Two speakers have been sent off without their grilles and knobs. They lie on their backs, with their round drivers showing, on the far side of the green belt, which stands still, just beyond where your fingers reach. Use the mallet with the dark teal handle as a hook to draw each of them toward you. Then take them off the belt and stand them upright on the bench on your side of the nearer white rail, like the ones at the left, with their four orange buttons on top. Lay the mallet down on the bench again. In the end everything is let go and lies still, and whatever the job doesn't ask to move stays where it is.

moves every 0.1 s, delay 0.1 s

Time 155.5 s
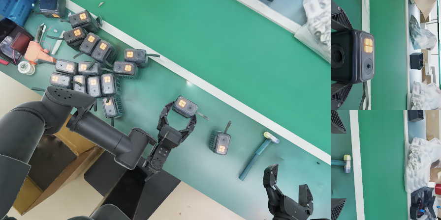C589 R602642207548557567581501441108e572559092 L518667259548538579585502448089e418618250

L495512500502497498490
L499508501502498498490
L500504501502498498490e496506480
L500504500502499497490e493507476
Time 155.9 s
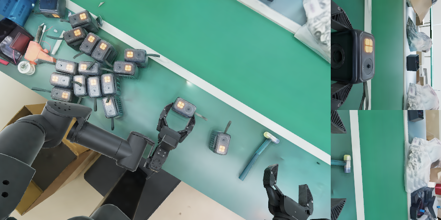C589 R602642207548557567581501441108e572559092 L518671259546534582587501450089e415622240

L497506500502498498490
L498506501502498499490
L501502501
Le495502487
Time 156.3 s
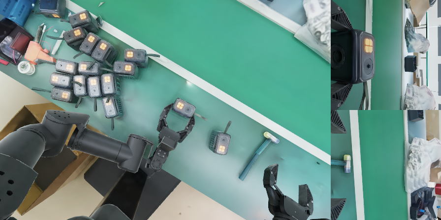C589 R602642207548557567581501441108e572559092 L517674259545532583588501452089e414623235

Le495502488
hold
hold
L501498500
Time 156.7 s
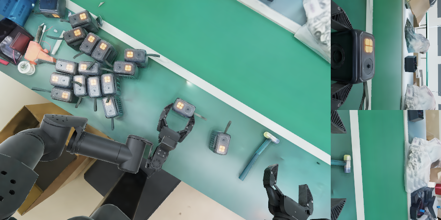C589 R602642207548557567581501441108e572559092 L517673259545531583588501452089e413624232

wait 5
L500502500
L500504500
L499506500
L499506500e496502485
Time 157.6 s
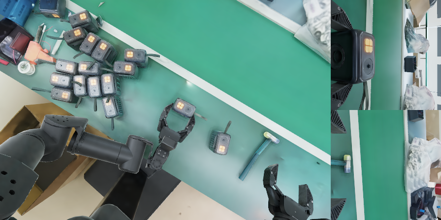C589 R602642207548557567581501441108e572559092 L517674259546531583588500452089e413624231

L500505500e495502483
L497508500
L498507501
L499508501
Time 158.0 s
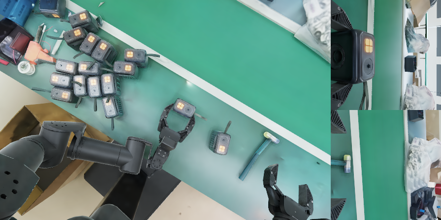C589 R602642206548557567581501441108e572559092 L517675259546530584588500452089e413625227

L500500500500500500490
L500500500
hold
L499502500
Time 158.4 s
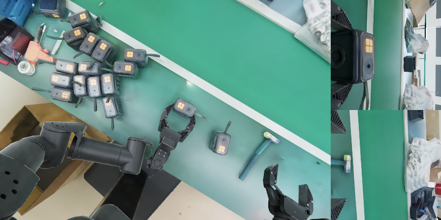C589 R602642206548557567581501441108e572559092 L518675259546530584588499452089e413625227

L499502500
L499502501500500500520
L499501501500500500520
L499501500500500500517
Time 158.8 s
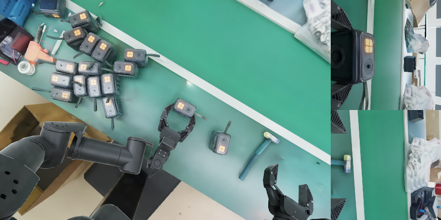C589 R602642207548557567581501441108e572559092 L518675259546530584588499452102e413625227

L499501500500500500509
hold
hold
hold
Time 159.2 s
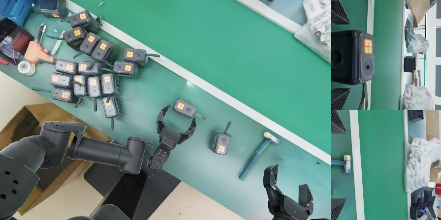C589 R602642207548557567581501441108e572559092 L517675259546530584588499452108e412625226

hold
L494496487
L487491475
L483482465
L482474463e473494470
L488462474e471492468
